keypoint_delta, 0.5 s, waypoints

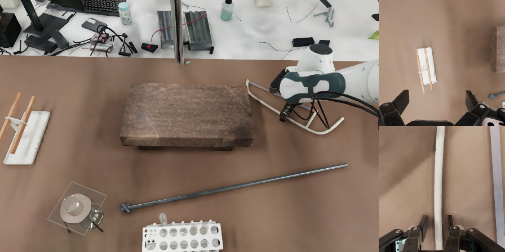R 419 919 667, 0 100 -1, 62 1 78, 36. L -512 459 595, 5 100 -1, 99 -5 -13, 88. Camera 932, 2 83 55, 100 -2 0

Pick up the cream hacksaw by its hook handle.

R500501501523500527478500471
